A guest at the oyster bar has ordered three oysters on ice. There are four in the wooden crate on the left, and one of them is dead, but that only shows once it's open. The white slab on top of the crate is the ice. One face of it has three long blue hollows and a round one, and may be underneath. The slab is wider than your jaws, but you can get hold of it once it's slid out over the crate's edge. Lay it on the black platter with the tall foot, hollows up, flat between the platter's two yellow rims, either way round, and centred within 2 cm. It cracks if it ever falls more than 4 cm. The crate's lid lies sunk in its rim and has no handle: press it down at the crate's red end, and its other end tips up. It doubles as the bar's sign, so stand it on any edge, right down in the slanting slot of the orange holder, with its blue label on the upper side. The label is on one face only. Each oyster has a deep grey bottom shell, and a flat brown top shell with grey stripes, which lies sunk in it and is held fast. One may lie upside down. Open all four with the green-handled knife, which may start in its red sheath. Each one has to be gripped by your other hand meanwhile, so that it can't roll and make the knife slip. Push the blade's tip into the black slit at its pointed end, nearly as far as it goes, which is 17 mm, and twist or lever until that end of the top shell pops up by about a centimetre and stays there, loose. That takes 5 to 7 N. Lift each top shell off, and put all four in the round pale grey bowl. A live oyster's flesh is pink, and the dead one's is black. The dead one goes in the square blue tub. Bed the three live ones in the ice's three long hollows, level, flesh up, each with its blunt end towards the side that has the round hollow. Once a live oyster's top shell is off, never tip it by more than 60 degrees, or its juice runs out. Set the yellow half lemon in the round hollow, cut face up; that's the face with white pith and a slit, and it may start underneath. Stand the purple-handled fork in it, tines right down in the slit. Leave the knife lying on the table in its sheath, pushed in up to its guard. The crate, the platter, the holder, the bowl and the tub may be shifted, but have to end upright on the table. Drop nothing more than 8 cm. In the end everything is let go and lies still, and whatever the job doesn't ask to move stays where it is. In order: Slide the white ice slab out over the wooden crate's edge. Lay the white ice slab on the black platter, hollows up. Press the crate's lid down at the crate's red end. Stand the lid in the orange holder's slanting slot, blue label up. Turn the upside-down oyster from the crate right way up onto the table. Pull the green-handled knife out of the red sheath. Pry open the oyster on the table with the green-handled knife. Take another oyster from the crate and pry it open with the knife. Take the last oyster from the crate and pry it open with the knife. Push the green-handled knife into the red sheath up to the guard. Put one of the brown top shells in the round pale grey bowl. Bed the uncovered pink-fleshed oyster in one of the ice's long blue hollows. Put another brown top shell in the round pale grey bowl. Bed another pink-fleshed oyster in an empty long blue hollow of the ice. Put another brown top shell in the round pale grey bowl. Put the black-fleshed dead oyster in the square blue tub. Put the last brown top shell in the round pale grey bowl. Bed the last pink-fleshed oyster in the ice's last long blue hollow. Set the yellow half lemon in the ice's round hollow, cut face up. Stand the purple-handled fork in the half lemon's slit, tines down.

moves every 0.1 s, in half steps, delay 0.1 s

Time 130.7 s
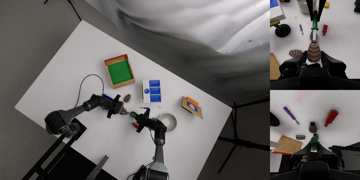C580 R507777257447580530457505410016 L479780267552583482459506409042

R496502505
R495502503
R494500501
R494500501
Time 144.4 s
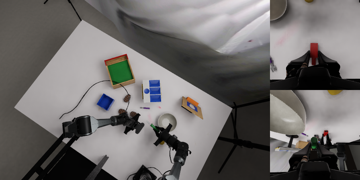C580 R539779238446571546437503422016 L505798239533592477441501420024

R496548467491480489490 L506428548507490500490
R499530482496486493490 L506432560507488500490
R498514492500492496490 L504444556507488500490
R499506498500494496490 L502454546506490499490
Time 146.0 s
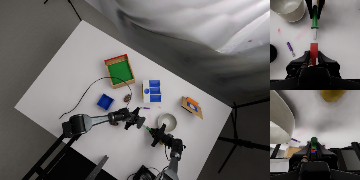C580 R533787235445576535447501415016 L506785249532593484447503415024

R500496504
R500496504
hold
hold
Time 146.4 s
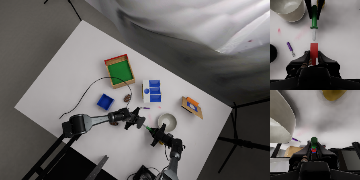C580 R533787235446576535447502415016 L506785249532593484447503415024

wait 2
R500502500502500503490
R497504499505500504490
R495506499506500506490
R493510497506498506490
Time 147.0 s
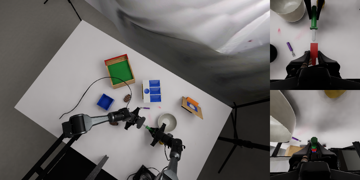C580 R532787236445575537446503416016 L506785249532593484447503415024

R498512497505500504490
R500510496
R500508496
R502508496
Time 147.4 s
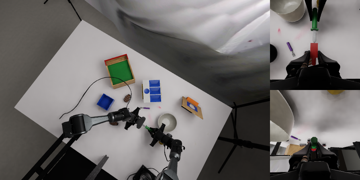C580 R531787236444573539446504416016 L506785249532593484447503415024

R501508497
R499508498
R494506501
R491504505
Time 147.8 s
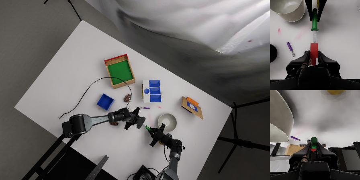C580 R531787236444573539446504416016 L506785249532593484447503415024

R490502506
R487502506
R489502505
R492502502
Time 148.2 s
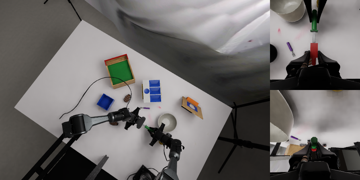C580 R530788237444573540446505416016 L506785249532593484447503415024

R496502500
R497502499
R497502499
R497502499
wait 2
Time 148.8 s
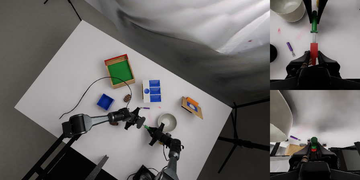C580 R530788237444573539446504416016 L506785249532593484447503415024

hold
R494500501
R490498506
R479498512
R471498518
R467498520
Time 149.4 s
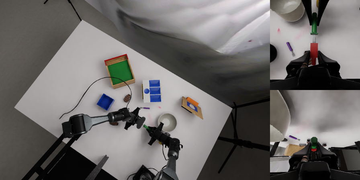C580 R527788238444573539446504416016 L505786249531594484447503416024

R467496520 L504498500
R468494517 L509498495
R476494515 L507498496
R479496512 L508498498
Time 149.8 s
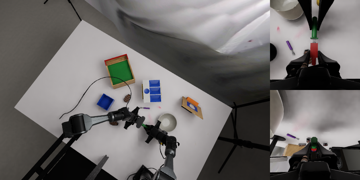C580 R523788241444573539445503416016 L505786249531594484447503416024

R481496511 L506498499
R484496512503498498490 L504498500
R487496510
R489496509 L503498501
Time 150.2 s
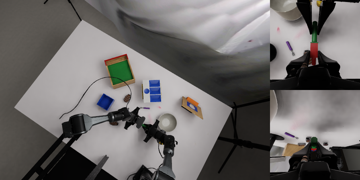C580 R521788242444573539445503416016 L505786249531594484447503415024

R487494510 L504496500
R487494510 L504496500
R488494507 L503496498
R488494507 L505496497
